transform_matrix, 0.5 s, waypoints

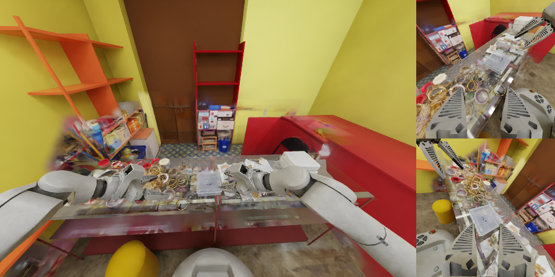R 433 -56 162, 53 52 -67, 84 -45 31, 70. L 403 256 162, 52 -47 -72, -74 -67 -9, 119. Base. Camera 50 26 671, 84 0 -55, -1 -100 0
right matrix: 0.136 0.840 0.526 0.433 0.726 -0.446 0.524 -0.056 0.674 0.310 -0.670 0.162; gripper: 0.070
left matrix: 0.437 -0.737 0.516 0.403 -0.577 -0.670 -0.468 0.256 0.690 -0.094 -0.717 0.162; gripper: 0.119
base: 0.000 0.000 0.000

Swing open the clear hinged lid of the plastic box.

left matrix: 0.437 -0.736 0.517 0.403 -0.577 -0.670 -0.467 0.256 0.690 -0.094 -0.718 0.162
base: 0.015 -0.003 -0.001
